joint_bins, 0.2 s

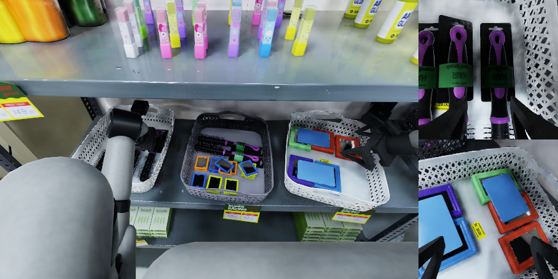R joints 37 58 53 -139 24 36 -54, 457 -338 129, 64 38 -67, 68 -69 26, 86. L joints 5 15 6 -131 -18 86 -36, 535 267 55, 57 -6 -82, -11 -99 0, 43. Torso joints 709. Base. Camera 64 62 547, 70 0 -72, 0 -100 0

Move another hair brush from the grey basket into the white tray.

128 128 128 128 128 128 128 248 118 144 125 127 137 124 111 126 128 128 128 128
